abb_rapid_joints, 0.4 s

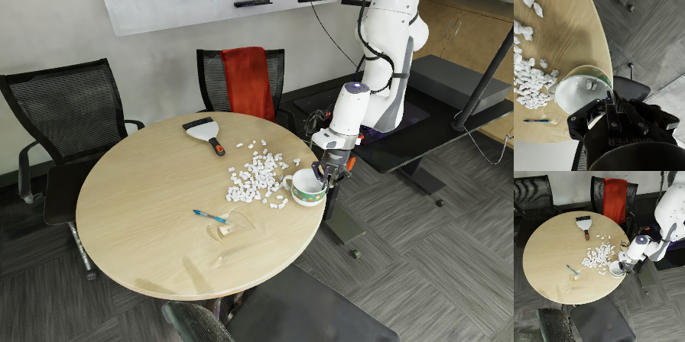R joints 34 28 -3 -136 8 177 -13, 486 279 74, 21 12 -97, -57 82 -2, 9. Camera 1023 710 776, -38 -61 -69, -86 52 1
MoveAbsJ [34.0,27.7,-3.0,-135.7,8.2,177.0,-12.7], vmax, fine, tool0;
g_MoveTo 9.4;

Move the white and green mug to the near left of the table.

MoveAbsJ [34.1,27.9,-3.0,-135.7,8.0,177.0,-12.5], vmax, fine, tool0;
g_MoveTo 34.3;
